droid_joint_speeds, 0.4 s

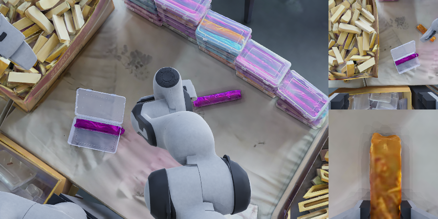R joints 36 67 4 -85 -9 151 44, 510 196 26, 0 -1 -100, 72 -69 1, 30. L joints 13 -25 30 -141 13 119 80, 299 529 481, 1 0 -100, -2 -100 0, 78. Camera 168 -11 1355, 23 15 -96, 54 -84 0

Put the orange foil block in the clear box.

[0.02, -0.50, 0.05, -0.40, 0.00, -0.09, 0.01, 0.67, 0.00, 0.00, 0.00, 0.00, 0.00, 0.00, 0.00, 0.00]
